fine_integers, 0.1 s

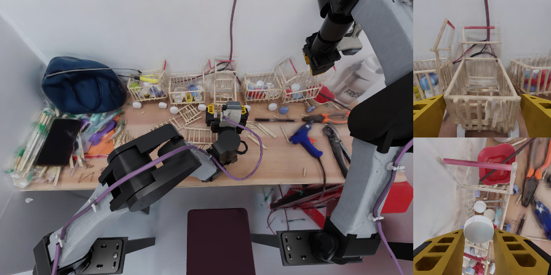R 496 -354 174, 26 -28 -93, -96 -19 -21, 28. L 415 -83 75, 100 -4 7, -4 -100 0, 80. Camera 48 9 540, 47 -4 -88, -3 -100 3
49642,-35439,17413,23162,-19656,5906,2779,41464,-8347,7491,21140,-425,22749,8046

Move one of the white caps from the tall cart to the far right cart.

49938,-35880,16405,23004,-19616,5790,2330,41460,-8348,7491,21134,-423,22750,7588
